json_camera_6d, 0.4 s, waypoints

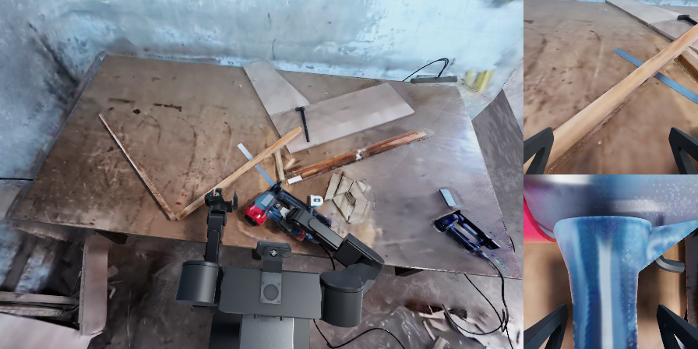R 98 213 1297, -38 18 91, 59 -71 39, 76. L -174 83 1257, 7 -64 76, 100 6 -4, 99. Camera 1271, 2 -48 -88
{"right": {"position": [0.098, 0.213, 1.297], "rotation": [-0.714, -0.680, -0.168, 0.587, -0.712, 0.385], "gripper": 0.076}, "left": {"position": [-0.174, 0.083, 1.257], "rotation": [0.019, -0.766, -0.643, 0.997, 0.062, -0.045], "gripper": 0.099}}

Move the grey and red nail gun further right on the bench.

{"right": {"position": [0.091, 0.216, 1.296], "rotation": [-0.717, -0.674, -0.177, 0.579, -0.718, 0.387], "gripper": 0.076}, "left": {"position": [-0.174, 0.083, 1.257], "rotation": [0.019, -0.766, -0.643, 0.997, 0.062, -0.045], "gripper": 0.099}}
